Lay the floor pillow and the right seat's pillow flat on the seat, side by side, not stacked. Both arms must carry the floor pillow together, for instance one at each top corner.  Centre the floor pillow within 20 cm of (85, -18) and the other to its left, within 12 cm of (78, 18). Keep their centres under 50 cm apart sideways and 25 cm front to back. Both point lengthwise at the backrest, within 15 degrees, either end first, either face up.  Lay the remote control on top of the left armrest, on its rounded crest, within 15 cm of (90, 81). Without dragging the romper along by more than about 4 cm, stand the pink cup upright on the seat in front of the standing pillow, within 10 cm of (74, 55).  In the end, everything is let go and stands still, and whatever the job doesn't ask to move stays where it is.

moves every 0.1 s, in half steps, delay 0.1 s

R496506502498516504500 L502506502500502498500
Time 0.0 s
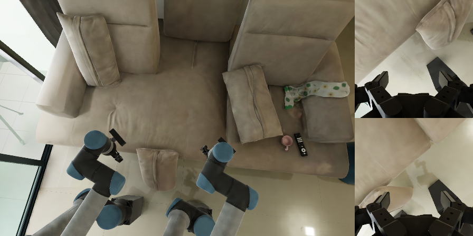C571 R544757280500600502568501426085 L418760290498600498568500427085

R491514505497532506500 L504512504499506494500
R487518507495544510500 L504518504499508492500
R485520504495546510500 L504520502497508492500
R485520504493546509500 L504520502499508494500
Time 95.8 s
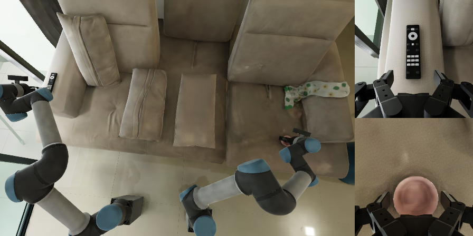C571 R687822320510595529594500467069 L290767390505586551600500490068

R500500502500500500460
R500500502500500500460
R500500500500500500460
R500500500500500500460
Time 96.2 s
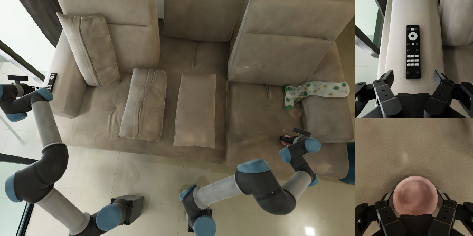C571 R687822320510595529594500467068 L290767390505586551600500490068

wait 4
R496488498
R494478495
R492468495
R492466495
R493464493
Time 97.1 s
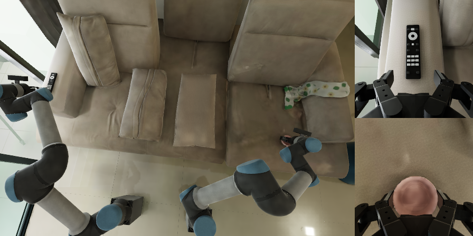C571 R686819319510595529594500467068 L290767390505586551600500490068

R493462493
R493460493
R495462493
R496474496
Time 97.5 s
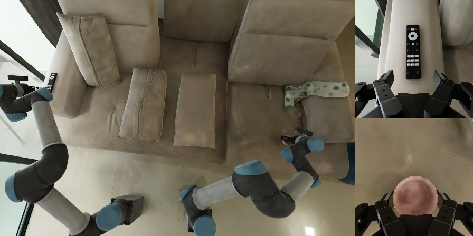C571 R684814319510595529594500467068 L290767390505586551600500490068

R498486496
R500492498
R500492498
R502490498
R502492498
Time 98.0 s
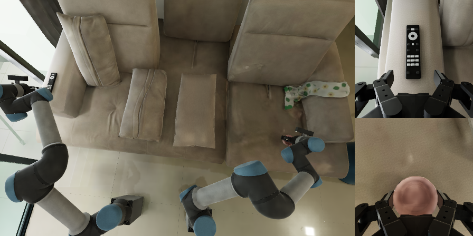C571 R684812318509595529595500467068 L290767390505586551600500490068

R502494498
R502496498
hold
hold
